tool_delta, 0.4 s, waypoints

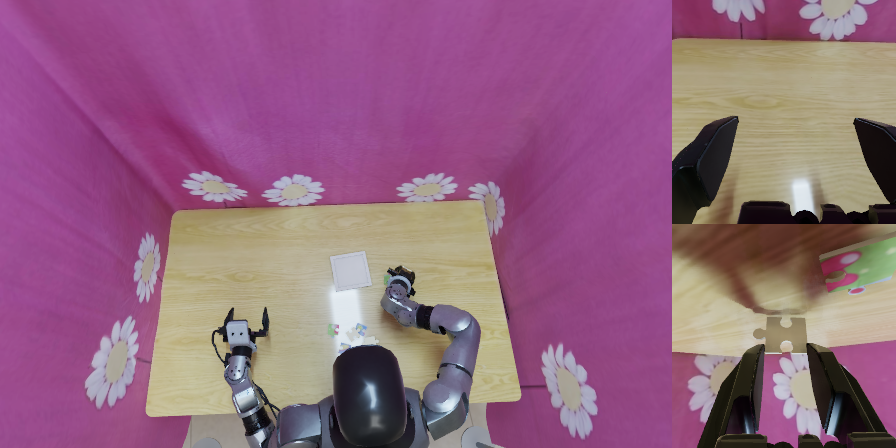R 195 1114 328, 34 68 65, -86 -4 50, 28. L -242 1051 197, 1 31 95, 100 -2 0, 82. Camera 1151, -1 92 39, 100 1 0

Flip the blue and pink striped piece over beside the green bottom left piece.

R499502507499482493488 L500500500
